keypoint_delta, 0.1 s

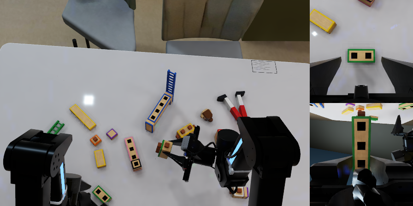R 46 852 337, -95 16 28, -27 9 -96, 31. L -178 978 221, 33 87 38, 76 0 -65, 81. Camera 1023, 1 86 50, 100 -1 0

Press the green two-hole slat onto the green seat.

R500500500492503470508497530 L501500499503500497497500504
